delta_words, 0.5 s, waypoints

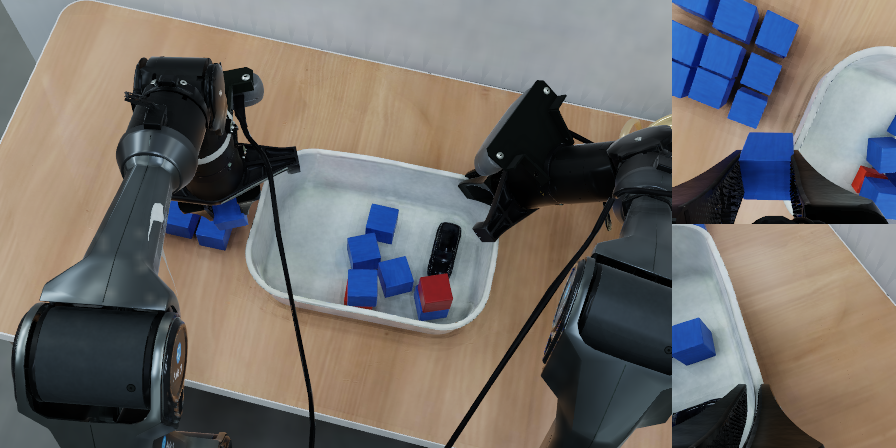R 151 890 472, -60 73 32, 57 11 82, 10. L -113 845 424, 6 100 5, 98 -7 18, 30. Camera 959, 0 90 43, 100 0 0

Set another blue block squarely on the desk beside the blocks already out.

R right 0 tipaway 0 close 5 L left 64 down 32 near 8 tipnear 4 cw 21 tipleft 7 close 30
